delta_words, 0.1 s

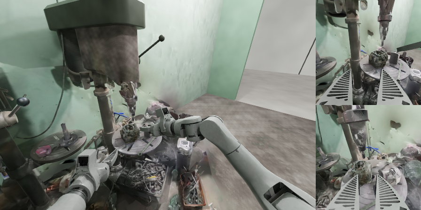R -65 425 611, -59 46 66, 78 12 62, 47. L -233 449 447, -5 28 96, 100 0 6, 79. Base. Camera 546, 1 42 91, 100 -1 0

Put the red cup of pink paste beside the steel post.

done
